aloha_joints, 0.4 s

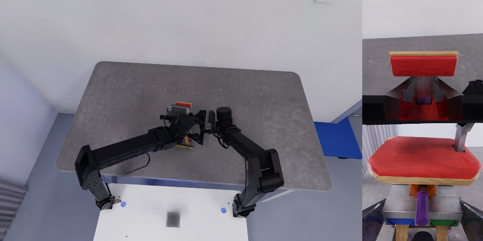R joints 16 95 53 9 -63 -31, 330 -47 165, 11 96 -25, 99 -11 0, 78. L joints -55 99 81 -12 -46 -23, 367 -26 254, 92 -11 -36, -12 -99 1, 22. Camera -108 -41 973, 50 3 -86, 5 -100 0
[-0.961, 1.734, 1.415, -0.209, -0.798, -0.395, 0.25, 0.283, 1.656, 0.926, 0.156, -1.105, -0.549, 0.89]

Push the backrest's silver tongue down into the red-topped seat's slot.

[-0.956, 1.742, 1.421, -0.215, -0.793, -0.398, 0.00, 0.283, 1.656, 0.926, 0.156, -1.105, -0.549, 0.42]
